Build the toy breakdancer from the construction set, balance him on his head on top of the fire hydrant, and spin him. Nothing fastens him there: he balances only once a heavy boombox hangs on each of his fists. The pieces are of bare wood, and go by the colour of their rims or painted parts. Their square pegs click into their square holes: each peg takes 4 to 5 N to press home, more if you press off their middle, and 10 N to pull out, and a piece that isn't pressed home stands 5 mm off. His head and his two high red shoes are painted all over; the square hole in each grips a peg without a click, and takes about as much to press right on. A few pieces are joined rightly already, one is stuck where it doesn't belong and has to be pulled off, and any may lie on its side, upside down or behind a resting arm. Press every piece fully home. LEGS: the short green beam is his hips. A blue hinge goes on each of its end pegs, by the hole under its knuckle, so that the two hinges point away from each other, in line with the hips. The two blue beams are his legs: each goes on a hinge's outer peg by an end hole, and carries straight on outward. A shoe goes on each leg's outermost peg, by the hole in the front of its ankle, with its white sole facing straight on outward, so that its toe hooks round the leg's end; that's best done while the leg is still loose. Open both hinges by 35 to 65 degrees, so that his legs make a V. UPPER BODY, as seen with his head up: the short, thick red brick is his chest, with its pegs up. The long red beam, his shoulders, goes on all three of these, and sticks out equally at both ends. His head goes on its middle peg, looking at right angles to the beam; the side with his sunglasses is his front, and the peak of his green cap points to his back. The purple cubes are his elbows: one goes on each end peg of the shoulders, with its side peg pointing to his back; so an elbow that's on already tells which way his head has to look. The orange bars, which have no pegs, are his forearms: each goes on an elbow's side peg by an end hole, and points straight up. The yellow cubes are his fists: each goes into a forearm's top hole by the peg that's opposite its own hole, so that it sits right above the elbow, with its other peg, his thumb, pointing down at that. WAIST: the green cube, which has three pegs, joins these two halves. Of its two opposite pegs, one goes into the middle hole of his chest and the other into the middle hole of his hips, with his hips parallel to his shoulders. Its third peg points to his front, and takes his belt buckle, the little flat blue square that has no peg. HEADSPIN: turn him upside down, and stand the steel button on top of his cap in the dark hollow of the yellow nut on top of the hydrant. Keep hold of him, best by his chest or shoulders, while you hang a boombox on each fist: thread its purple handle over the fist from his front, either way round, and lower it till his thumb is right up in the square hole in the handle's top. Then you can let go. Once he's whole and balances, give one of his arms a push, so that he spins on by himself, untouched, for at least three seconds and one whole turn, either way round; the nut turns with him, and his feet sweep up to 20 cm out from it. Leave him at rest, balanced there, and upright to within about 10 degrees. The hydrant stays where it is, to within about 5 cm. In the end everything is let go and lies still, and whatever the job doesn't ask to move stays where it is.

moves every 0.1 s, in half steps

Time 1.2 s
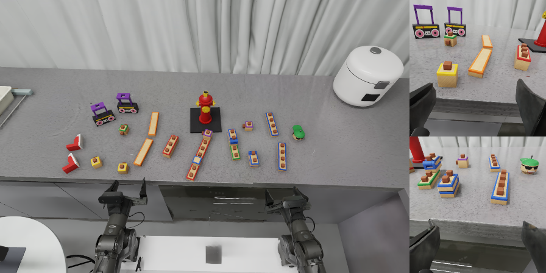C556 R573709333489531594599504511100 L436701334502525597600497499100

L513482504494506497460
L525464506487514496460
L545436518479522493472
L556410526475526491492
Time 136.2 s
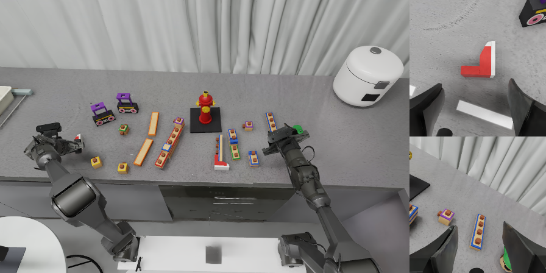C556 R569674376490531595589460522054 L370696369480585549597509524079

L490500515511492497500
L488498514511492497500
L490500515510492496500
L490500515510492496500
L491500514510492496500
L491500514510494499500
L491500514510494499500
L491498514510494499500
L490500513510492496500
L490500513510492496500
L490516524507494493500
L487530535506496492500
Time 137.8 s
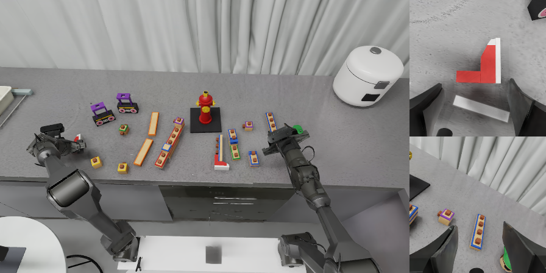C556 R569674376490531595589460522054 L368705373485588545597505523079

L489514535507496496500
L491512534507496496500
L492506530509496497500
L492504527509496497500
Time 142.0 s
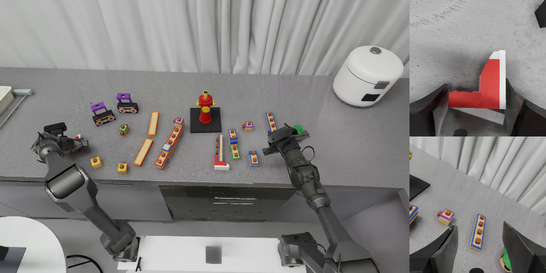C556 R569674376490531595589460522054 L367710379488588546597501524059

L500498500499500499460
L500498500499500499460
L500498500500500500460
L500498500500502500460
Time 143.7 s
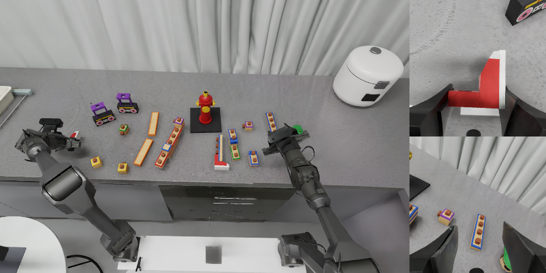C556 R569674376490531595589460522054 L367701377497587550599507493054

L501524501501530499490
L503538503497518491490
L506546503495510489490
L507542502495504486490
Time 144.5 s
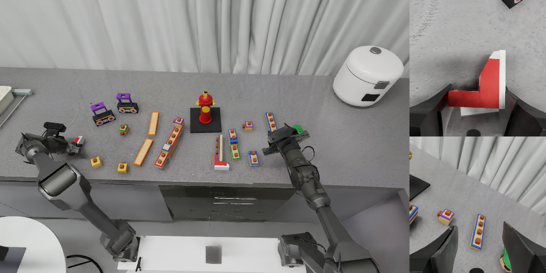C556 R569674376490531595589460522054 L367709377505588548598504483054

L508512500497500491490
L508510500499500493490
L508506500499500493490
L508506500499500493490
L508506500499500493490
L508506500499500493490
L508506500499500493490
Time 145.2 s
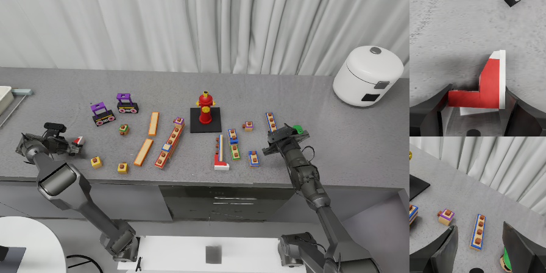C556 R569674376490531595589460522054 L367710377505588547598503483054

L507504499500500494490
L506502500
hold
hold
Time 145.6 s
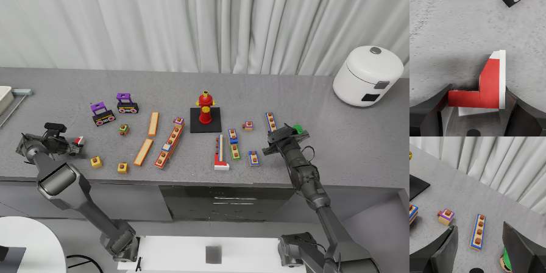C556 R569674376490531595589460522054 L367710378507588548598502483054

hold
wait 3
L501502499499500499523
L501502499499500499523
L501502499500500500519
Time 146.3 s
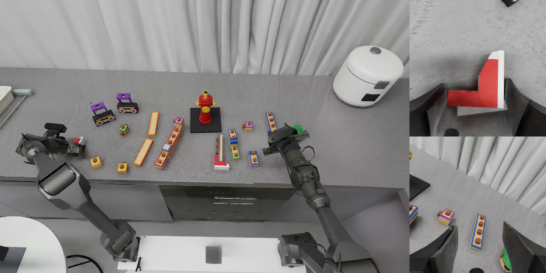C556 R569674376490531595589460522054 L367710377507588547598501483074

hold
hold
hold
hold
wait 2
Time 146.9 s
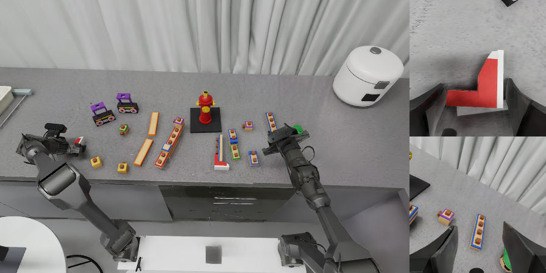C556 R569674376490531595589460522054 L368710377508588547598501483075

hold
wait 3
R501502507496502501500 L496474487
R503504514493502504500 L495452474
R504508524489504505500 L498428466496492501500
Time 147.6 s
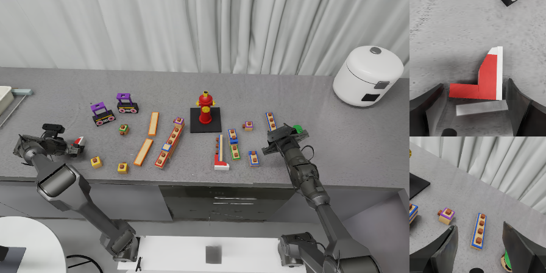C556 R569675378490533594589461523054 L367707375508588548599500484075

R507508530486506508500 L505412465490484501500
R509510533484506510500 L509422478486470503500
R511510531483508511500 L512438489483462503500
R512510530484508510500 L513452499484456504500
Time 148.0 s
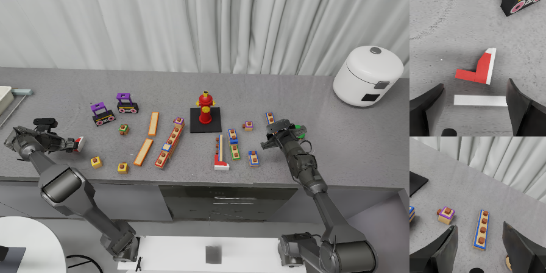C556 R569678383491541591591466524054 L368695372500591542600500500075

R512510530484508510500 L514458503486454505500
R512510530484508512500 L510464502490454507509
R514510529484508512500 L506468500491452508509
R512510527484508512500 L500478500493452510500
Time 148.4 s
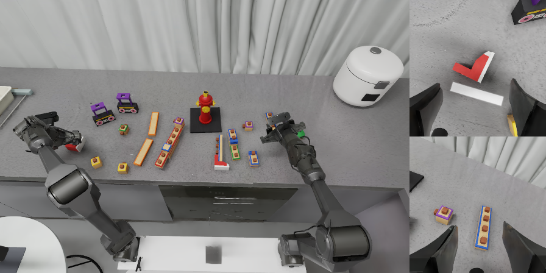C556 R570681389493548587594473523054 L372690372490594534597501525084

R511510526484508510500 L497486500493452510500
R512512524484508510500 L494492500496452513500
R514512523484510510500 L492496500497450514500
R514512523484510510500 L490496501500450517500
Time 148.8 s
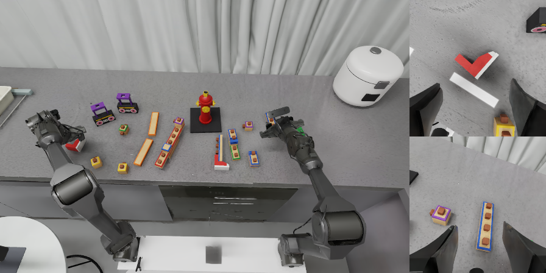C556 R571685394494556582596480521054 L373690372480594526587504550084

R515510521484510510500 L487494501501452518500
R517510520484508510500 L487490504504454521500
R515510519486508508500 L486488505507454524500
R514510517486508508500 L484484507511456526500
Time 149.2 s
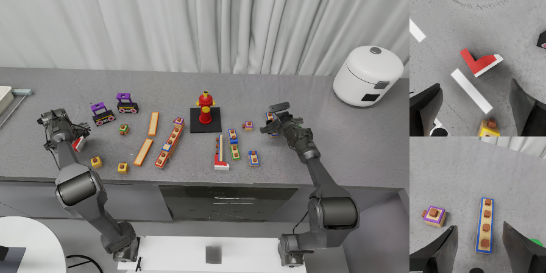C556 R573690399495563577597486518054 L375690372470593521570507571084

R512510516484510510500 L481480510512456527500
R514510514484510510500 L483482514515458527500
R515508513484510510500 L484484515516460529500
R517508512484510510500 L487492518519464529500
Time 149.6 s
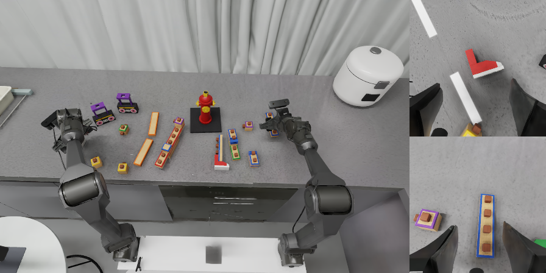C556 R575695403495570571599492514054 L377689373458589518549505587084

R515508510484510510500 L487498521521468530500
R515508507484510510500 L491510525519472529500
R515508507484510510500 L495518527519476529500
R514504503487508507500 L495518527518484527500
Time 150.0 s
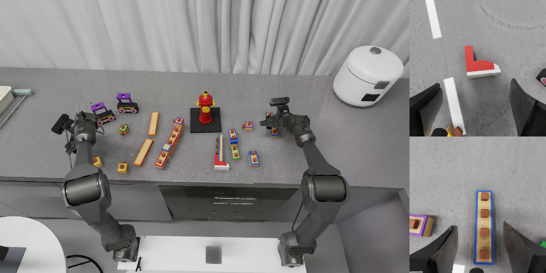C556 R577701407496576565599497510054 L380693374449584519531498595084

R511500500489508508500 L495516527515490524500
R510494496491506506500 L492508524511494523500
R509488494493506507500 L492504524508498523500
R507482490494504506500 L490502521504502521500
